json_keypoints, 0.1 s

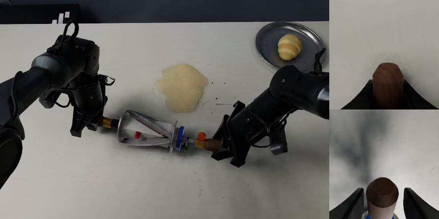R 304 -103 45, -14 47 -87, -94 22 26, 41. L 381 188 32, -11 6 -99, 96 -25 -12, 27. Camera 66 22 640, 49 -1 -87, -1 -100 0
{"right": {"points": [320.3, -159.4, 150.0, 332.7, -109.9, 37.1, 275.1, -96.6, 53.3]}, "left": {"points": [394.2, 181.5, 151.1, 403.8, 182.3, 29.2, 358.4, 193.9, 34.8]}}

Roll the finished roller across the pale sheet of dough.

{"right": {"points": [322.5, -159.4, 156.5, 317.9, -105.4, 49.0, 299.0, -100.9, 53.9]}, "left": {"points": [394.5, 181.4, 151.1, 391.1, 185.5, 30.8, 371.9, 190.5, 33.2]}}
